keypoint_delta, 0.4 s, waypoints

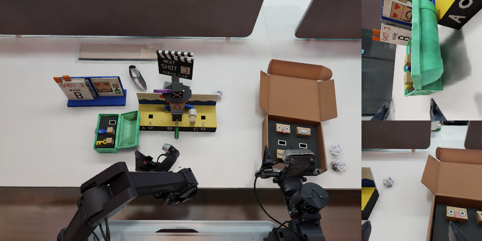R 296 680 256, -3 21 98, 100 2 3, 71. L -124 782 273, -59 26 77, 40 92 0, 28. Camera 876, 1 89 46, 100 -1 0

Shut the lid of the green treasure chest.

R500500500495499500504500500 L479514531495493500499502499
